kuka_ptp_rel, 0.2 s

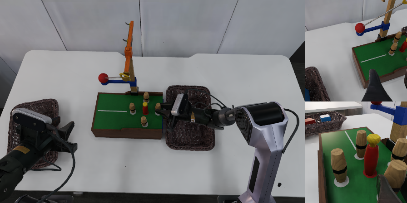R joints 11 123 -48 -63 -62 15, 366 -52 121, 35 89 -30, 93 -36 0, 21. L joints -18 34 -31 -2 32 3, 219 231 320, 80 -27 -53, -33 -94 -1, 37. Camera -20 -15 884, 48 -1 -88, -1 -100 1

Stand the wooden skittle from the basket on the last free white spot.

R: PTP_REL {A1 0.03, A2 -0.02, A3 0.06, A4 -0.07, A5 -0.03, A6 0.14}
R: GRIP(37.9)
L: GRIP(37.9)
